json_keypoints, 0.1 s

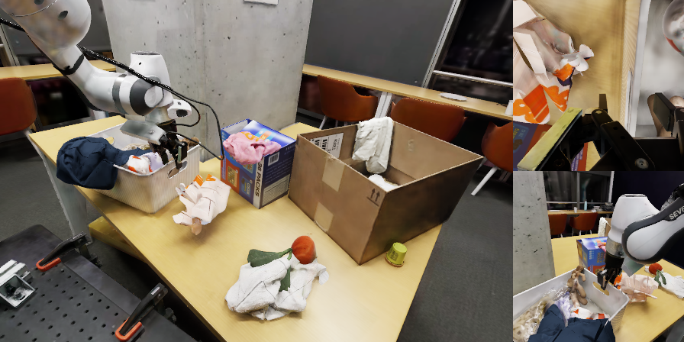R 681 195 156, 14 2 -99, -13 99 0, 53. Camera 172 -432 606, 74 44 -51, 54 -84 7
{"arm": {"points": [664.7, 192.7, 275.3, 685.8, 158.5, 156.5, 676.5, 230.7, 156.3]}}

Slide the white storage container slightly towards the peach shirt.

{"arm": {"points": [668.6, 193.3, 271.6, 689.9, 159.6, 152.7, 680.6, 231.8, 152.9]}}
